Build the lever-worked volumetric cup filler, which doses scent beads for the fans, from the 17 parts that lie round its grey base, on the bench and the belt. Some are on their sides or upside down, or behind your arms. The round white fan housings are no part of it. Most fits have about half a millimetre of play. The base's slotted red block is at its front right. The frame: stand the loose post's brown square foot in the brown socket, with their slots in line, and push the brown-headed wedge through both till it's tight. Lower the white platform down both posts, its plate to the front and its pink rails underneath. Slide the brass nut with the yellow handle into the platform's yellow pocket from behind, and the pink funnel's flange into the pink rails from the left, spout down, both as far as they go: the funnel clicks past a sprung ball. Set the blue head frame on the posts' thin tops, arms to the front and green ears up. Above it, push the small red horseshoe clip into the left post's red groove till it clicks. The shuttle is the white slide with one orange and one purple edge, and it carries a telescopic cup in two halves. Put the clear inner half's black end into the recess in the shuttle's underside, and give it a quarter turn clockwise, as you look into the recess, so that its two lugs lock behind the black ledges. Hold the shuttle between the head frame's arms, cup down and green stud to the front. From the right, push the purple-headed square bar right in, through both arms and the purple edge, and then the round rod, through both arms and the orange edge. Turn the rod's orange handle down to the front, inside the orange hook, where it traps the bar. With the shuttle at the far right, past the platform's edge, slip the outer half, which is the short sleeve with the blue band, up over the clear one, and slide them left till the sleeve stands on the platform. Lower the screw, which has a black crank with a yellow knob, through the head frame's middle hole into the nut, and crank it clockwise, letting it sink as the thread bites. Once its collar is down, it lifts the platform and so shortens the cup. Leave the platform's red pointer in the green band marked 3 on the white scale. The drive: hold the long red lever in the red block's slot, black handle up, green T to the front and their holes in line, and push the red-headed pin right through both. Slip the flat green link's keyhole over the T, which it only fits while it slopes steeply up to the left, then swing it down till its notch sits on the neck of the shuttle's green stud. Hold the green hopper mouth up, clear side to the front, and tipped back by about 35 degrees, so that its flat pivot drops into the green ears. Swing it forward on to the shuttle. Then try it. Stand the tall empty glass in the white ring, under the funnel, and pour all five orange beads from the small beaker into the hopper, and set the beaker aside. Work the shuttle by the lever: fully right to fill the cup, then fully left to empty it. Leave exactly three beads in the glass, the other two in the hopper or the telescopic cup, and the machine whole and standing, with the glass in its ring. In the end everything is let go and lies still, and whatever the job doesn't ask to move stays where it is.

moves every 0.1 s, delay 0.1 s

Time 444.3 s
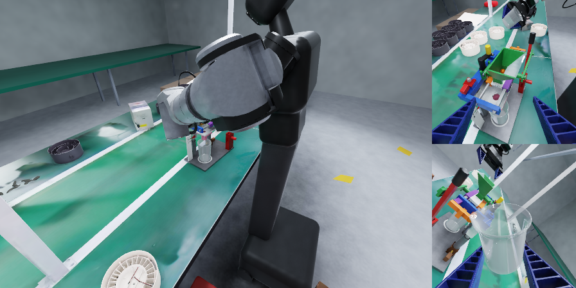C534 R516595518438501422444430544051e611556546 L488586434524537590597500474083e506522327

R521530504490508486490
R513519503494505491490
R513519501494504492490
R517524501492506490490
